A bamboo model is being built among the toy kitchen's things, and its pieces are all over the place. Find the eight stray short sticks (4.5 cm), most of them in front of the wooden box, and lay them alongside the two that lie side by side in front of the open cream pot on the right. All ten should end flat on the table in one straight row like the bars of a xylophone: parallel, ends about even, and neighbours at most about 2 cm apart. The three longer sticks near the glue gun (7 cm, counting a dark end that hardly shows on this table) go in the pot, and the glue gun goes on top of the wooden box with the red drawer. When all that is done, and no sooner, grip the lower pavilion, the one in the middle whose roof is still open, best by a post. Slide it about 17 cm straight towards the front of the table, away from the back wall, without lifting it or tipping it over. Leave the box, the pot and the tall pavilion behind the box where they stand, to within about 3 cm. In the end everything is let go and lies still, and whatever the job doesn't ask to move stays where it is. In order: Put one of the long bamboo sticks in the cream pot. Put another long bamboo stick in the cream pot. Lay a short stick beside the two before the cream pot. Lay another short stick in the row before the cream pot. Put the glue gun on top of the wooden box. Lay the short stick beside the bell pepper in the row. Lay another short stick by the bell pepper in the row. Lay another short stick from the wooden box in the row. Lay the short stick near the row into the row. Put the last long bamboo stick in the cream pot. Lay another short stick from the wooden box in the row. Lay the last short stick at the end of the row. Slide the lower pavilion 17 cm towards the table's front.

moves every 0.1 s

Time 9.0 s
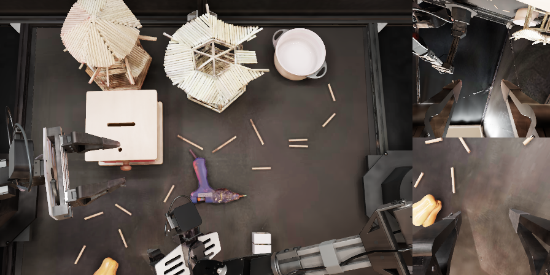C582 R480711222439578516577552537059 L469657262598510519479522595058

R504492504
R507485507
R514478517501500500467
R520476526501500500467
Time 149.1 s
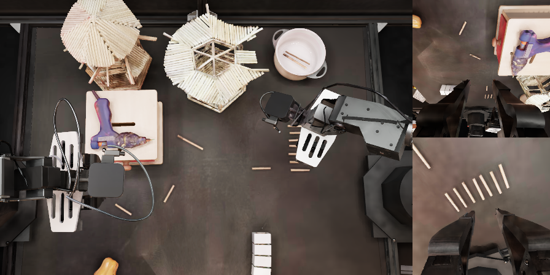C582 R559701279501600498540502592025 L457669254535594502496499600032

R475504487500492501500 L472497495500500505500
R474505486501491501500 L467496495500500506500
R471506483501489501500 L463494495500500506500
R470507482501486501500 L461494495500500507500
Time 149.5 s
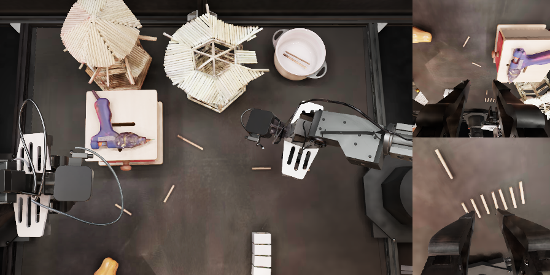C582 R552704274502600498529502596025 L445665252532595502496499600032

R470509483500484501500 L461494495500500507500
R473508485500482501500 L464495495499500507500
R476507487500483501500 L469497495499500506500
R480507489501485502500 L472498496500500506500
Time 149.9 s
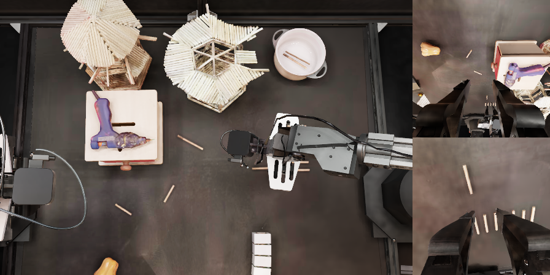C582 R544708269503600498510502599025 L433661251529596502496499600032

R483506491501488502500 L476499496500501506500
R488503493500492502500 L484501497500501505500
R489502495500494501500 L487503498500500505500
R491503496500496501500 L488503498500500504500
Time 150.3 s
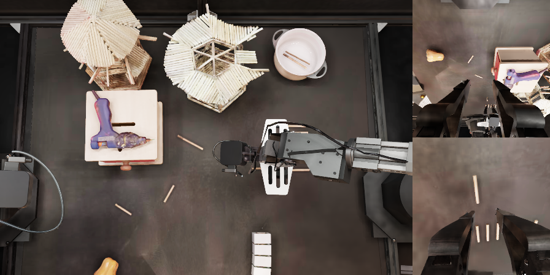C582 R541710267503600498502502600025 L426659250528596502496499600032

R491502495500496502500 L488503497500500504500
R492501495500496502500 L490504498500500504500
R493500496501497501500 L494505498500500505500
R493502496 L497505499500500505500
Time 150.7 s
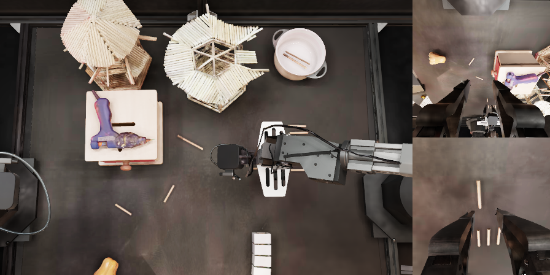C582 R540711266503600498499502600025 L423658250528596502496499600032

R493504496 L500505499500500504500
R493505496 L501505500500500504500
R493503497 L502505500500500504500
R494501498 L502506499500500504500
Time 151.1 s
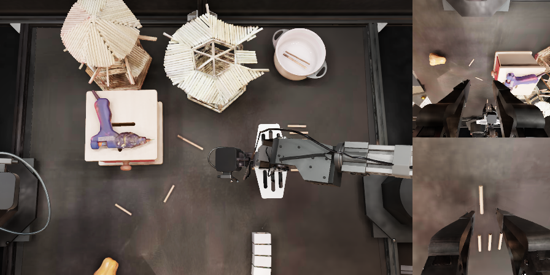C582 R539714266503600498498502600025 L423659250527596502496499600032

R495499498 L501504499500500503500
R496498498 L501503500
R496497498
R496497498
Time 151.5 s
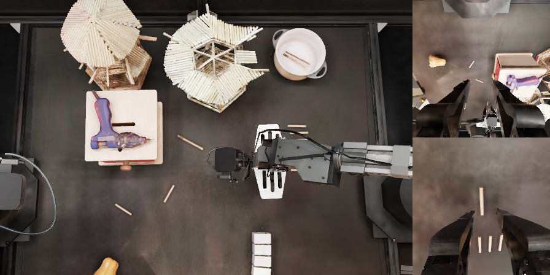C582 R539714266503600498498502600025 L423659250525597502496499600032

R496497499
R498498499
R499498500
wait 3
R500502500
R500505499
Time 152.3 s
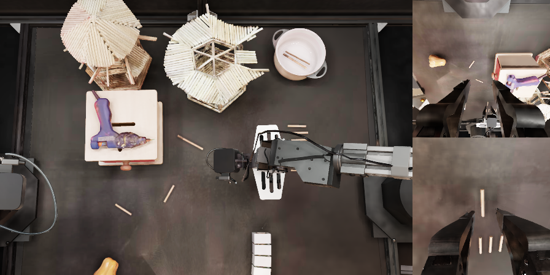C582 R538714265501600499497501600025 L423659250525597502496499600032

R500507499
R501510499
R502512499
R503513499
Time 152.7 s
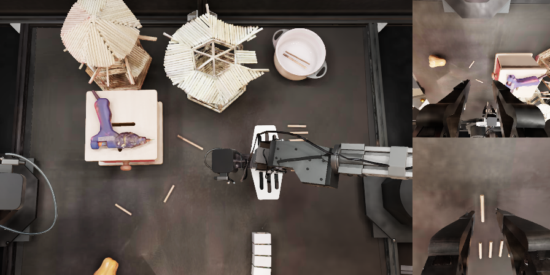C582 R536715265499600499497501600025 L423659250525597502496499600032

R505513499
R506511499
R505510499
R506511499
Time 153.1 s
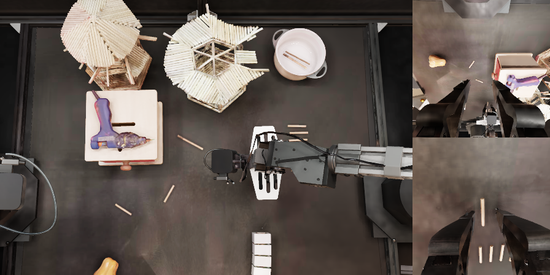C582 R536717265499600499497501600025 L423660250525597502496499600032

R506509499
R505507499
R505506499
R505506499
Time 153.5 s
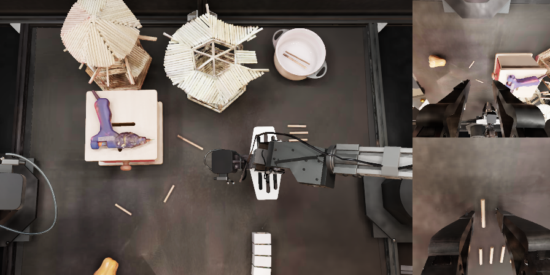C582 R536718265500600499497501600025 L423660250525597502496499600032

R505505499
R500500500500500500500
R500500500
R501499500
hold
R501497500
R501497500
R501497500500500500474
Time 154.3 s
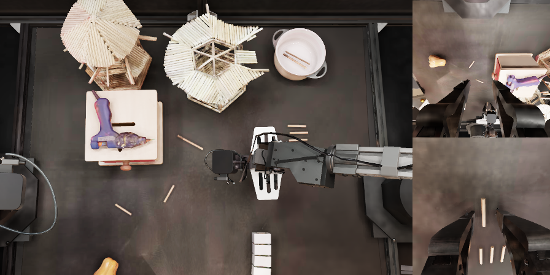C582 R537718265501600499497501600019 L423660250525597502496499600032

R501498500500500500474
R501498500500500500486
R500498500
R500498500
R500498500
R499493500
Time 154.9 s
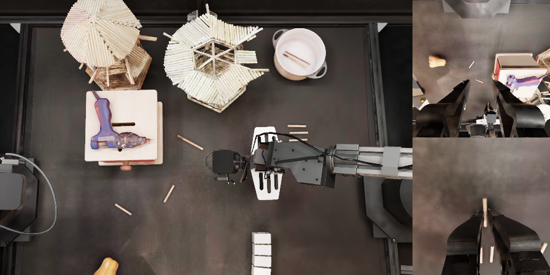C582 R537718265501600499497501600003 L423660250525597502496499600032

R500488500
R499479500
R497470500
R495477501
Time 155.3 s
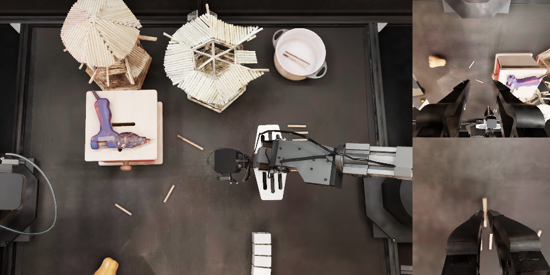C582 R538711265502600499498501600003 L423660250525597502496499600032

R495487500
R495495501
R495496501
R494496501
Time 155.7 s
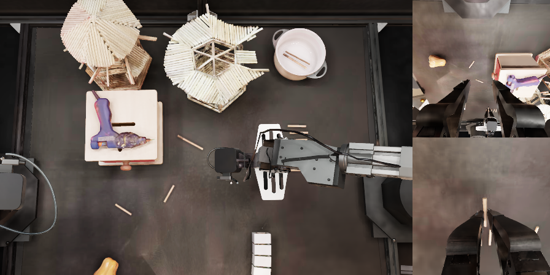C582 R538710265502600499498501600003 L423660250525597502496499600032

R494496501
R496497500
R498499500
hold
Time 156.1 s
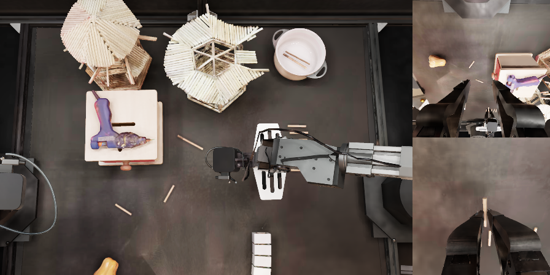C582 R537709265501600499498501600003 L423660250525597502496499600032

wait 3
R508494498
R517488496
R530490493
R540496491
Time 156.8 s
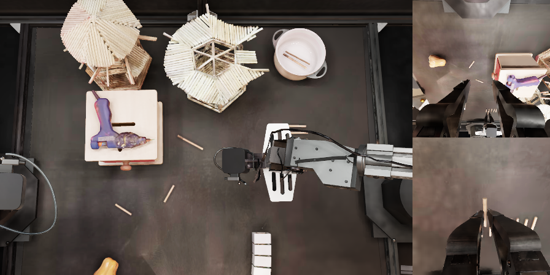C582 R543705264500600499498501600003 L423660250525597502496499600032

R533501493
R531505493
R533508493
R532511493
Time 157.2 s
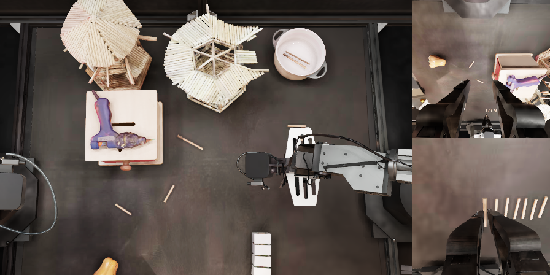C582 R553705262499600499497501600003 L423660250525597502496499600032

R528514494500501498497
R520517496
R513520497
R508520499
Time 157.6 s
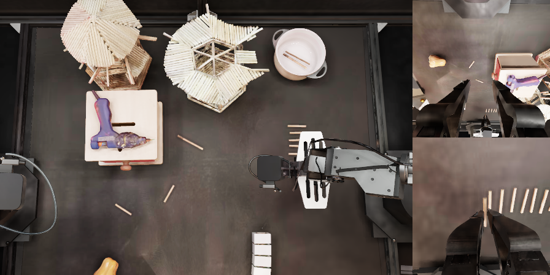C582 R557709261499600499498501600003 L423660250525597502496499600032

R507520499499501498497
R506515499499501497497
R507514500499501497497
R507514500500501497497
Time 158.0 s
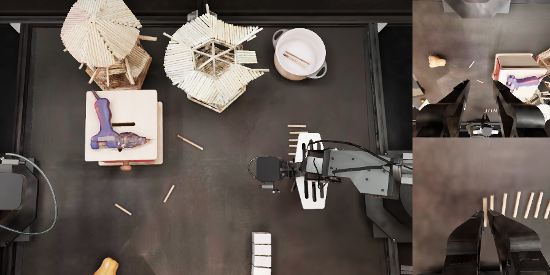C582 R557712261499600499498501600003 L423660250525597502496499600032

R507515500
R507515500
R507515500
R507515499
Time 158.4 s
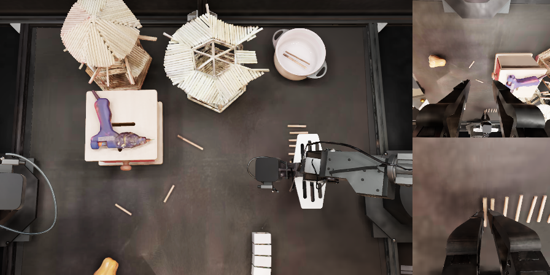C582 R557715261499600499498501600003 L423660250525597502496499600032

R507512500
R507509500
R507507500
R508507500
R508507500
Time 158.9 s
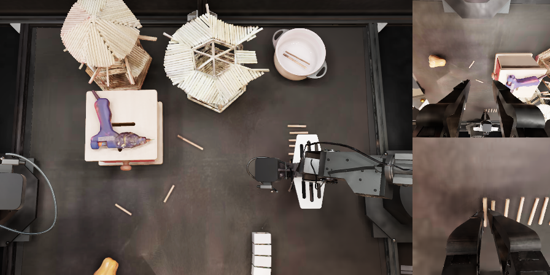C582 R558716261499600499498501600003 L423660250525597502496499600032

R508507500
R505505500
R503503500
R502501500
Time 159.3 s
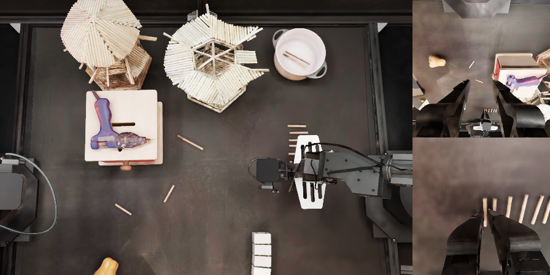C582 R559717261501600499499501600003 L423660250525597502496499600032

hold
hold
hold
R500500500499500500514
R500500500500500500506
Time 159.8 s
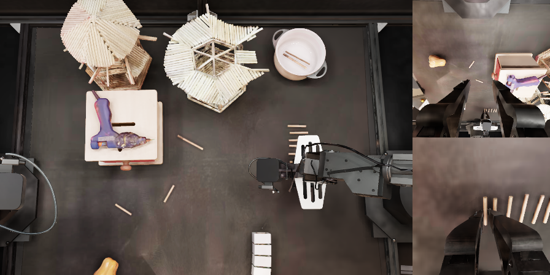C582 R559717261501600499499501600008 L423660250525597502496499600032

hold
hold
hold
hold
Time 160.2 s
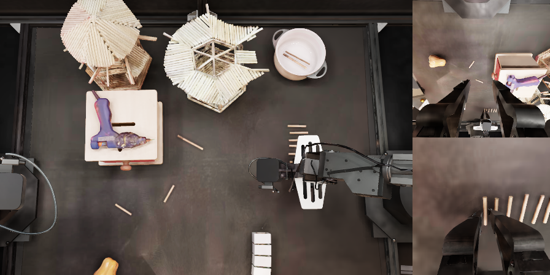C582 R559717261501600499499501600007 L423660250525597502496499600032

hold
R500490501
R500480500
R487470500500501502500
R473465500500502503500
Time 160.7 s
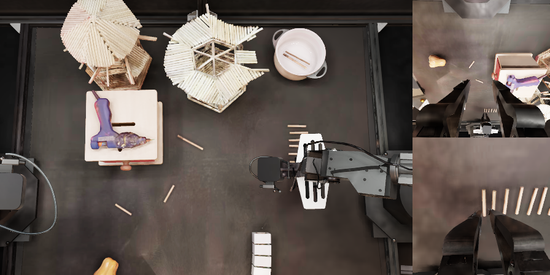C582 R558712261502600499500501600007 L423660250525597502496499600032

R461474498500504505518
R456484496500505505518
R453491495500505505511
R466493496500503504500
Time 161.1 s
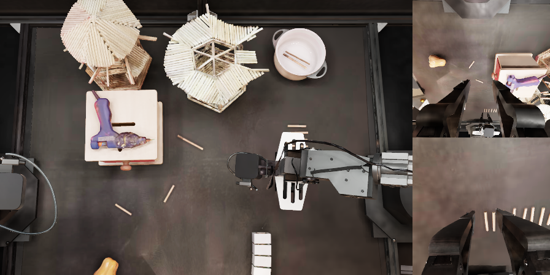C582 R546707260498600499506501600025 L423660250525597502496499600032

R465494497501504506500
R460495499501507507500
R453495500501508509500
R465495500501505507500
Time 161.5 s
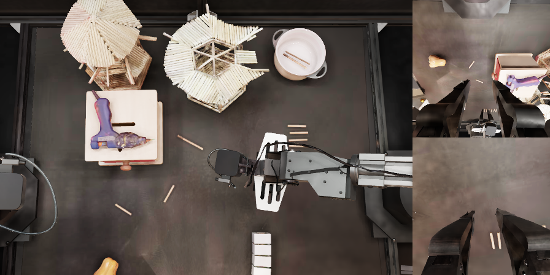C582 R534707260492600500514501599025 L423660250525597502496499600032

R465494504501506507500
R461494508502508509500
R454493512502510510500
R466493509502507508500
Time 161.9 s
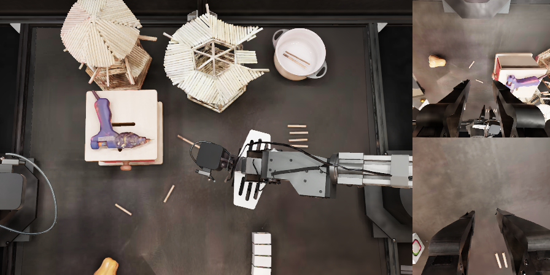C582 R523708262485599503524501597025 L423660250525597502496499600032

R468493514502508509500
R464492520503511510500
R464492522504511510500
R465492524505514512500
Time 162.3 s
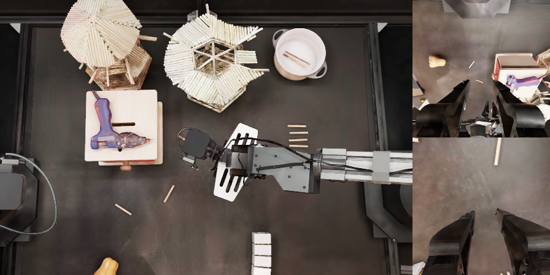C582 R513708267478597508536500593025 L423660250525597502496499600032

R465493524506516514500
R467494523507516514500
R470494521507515514500
R479493513505509510500
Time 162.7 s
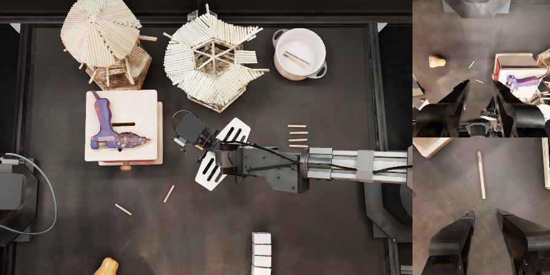C582 R505709274469593520554500584025 L423660250525597502496499600032

R482494510505507508500
R482495509506508508500
R484494505504505507500
R485495502504502506500
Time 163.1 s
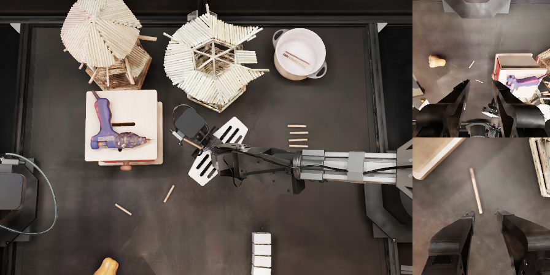C582 R502711278466590528562499578025 L423660250525597502496499600032

R486496502503502505500
R485496502503502505500
R487494500502501504500
R489494499501500504500
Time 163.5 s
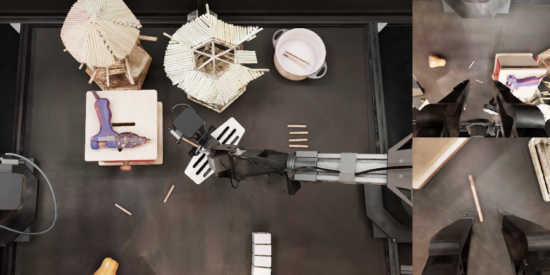C582 R500713279465589531565499576025 L423660250525597502496499600032

R490496499501499504500
R490497499501499504500
R491498500501499503500
R493496499
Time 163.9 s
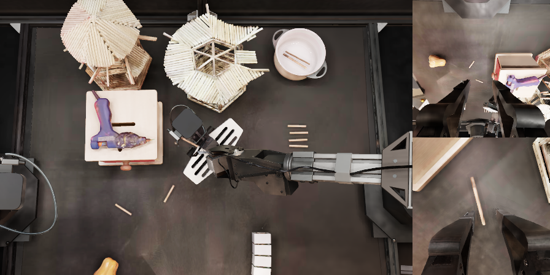C582 R499715279464588531564499577025 L423660250525597502496499600032

R493493499
R493492499
R493492499
R493491499
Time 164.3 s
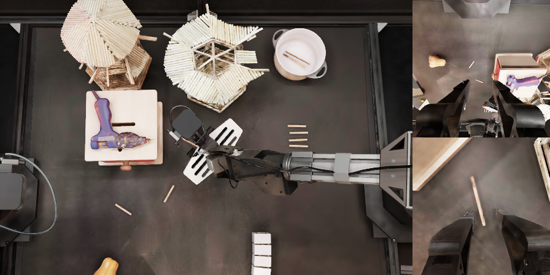C582 R499715279464588531564499577025 L423660250525597502496499600032

R493490499500500503500
R494491498
R495493499
R497494499
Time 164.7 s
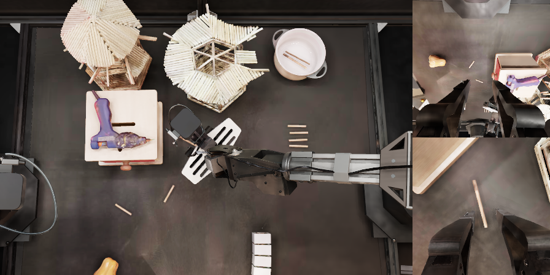C582 R498714279463588531564500577025 L423660250525597502496499600032

R498495499
R499496499
R499497499
hold
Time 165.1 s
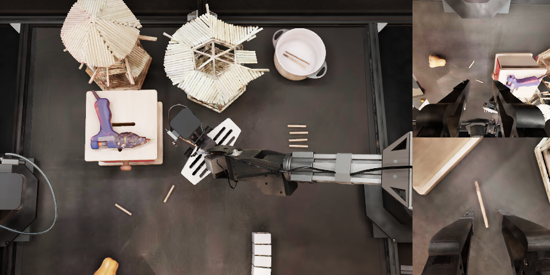C582 R498713279462587531564501577025 L423660250525597502496499600032

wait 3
R499503501
R498506502
R498506502
R499509502
R500513502
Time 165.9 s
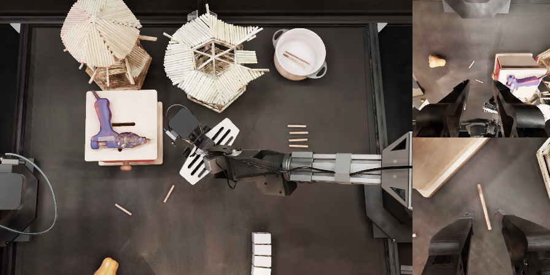C582 R496713279461587531564502577025 L423660250525597502496499600032

R500513502
R500513503
R500515504
R501513504
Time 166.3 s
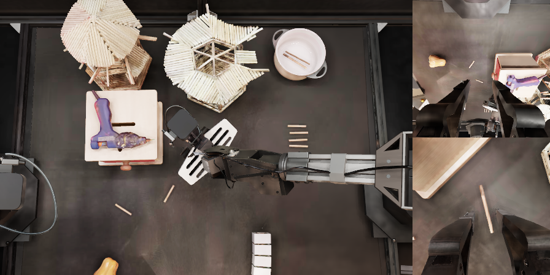C582 R495715279461587531564502577025 L423660250525597502496499600032

R502512504
R502512504
R503512504
R503513504
